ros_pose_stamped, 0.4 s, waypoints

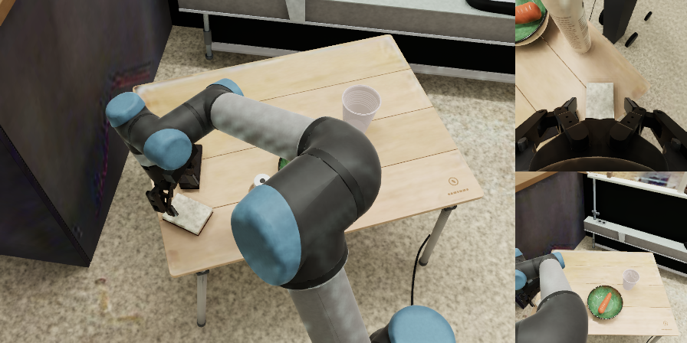R 488 312 96, -25 -24 -94, -69 72 0, 85. Camera -150 356 1171, 51 -18 -84, -33 -94 0
pose: {position: {x: 0.4880, y: 0.3123, z: 0.0957}, orientation: {x: 0.369, y: -0.913, z: 0.064, w: 0.162}}
gripper: {position: 0.0849}

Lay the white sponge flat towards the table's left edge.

pose: {position: {x: 0.4894, y: 0.3129, z: 0.0999}, orientation: {x: 0.369, y: -0.913, z: 0.063, w: 0.161}}
gripper: {position: 0.0850}
